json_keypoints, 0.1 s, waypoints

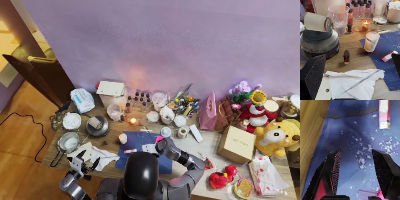R 199 -3 73, -12 57 -81, 97 23 1, 38. L 162 280 162, 89 -36 -28, -37 -93 3, 82. Camera -81 -23 1080, 54 2 -84, 6 -100 1
{"right": {"points": [214.3, -70.8, 170.3, 171.2, -9.3, 72.3, 227.6, 4.3, 73.2]}, "left": {"points": [55.1, 323.0, 195.8, 142.8, 232.2, 163.1, 180.5, 327.2, 160.3]}}

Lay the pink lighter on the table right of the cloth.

{"right": {"points": [226.4, -33.0, 170.9, 184.3, 25.2, 69.4, 247.8, 39.7, 72.3]}, "left": {"points": [55.1, 323.0, 195.9, 142.8, 232.3, 163.1, 180.5, 327.2, 160.4]}}
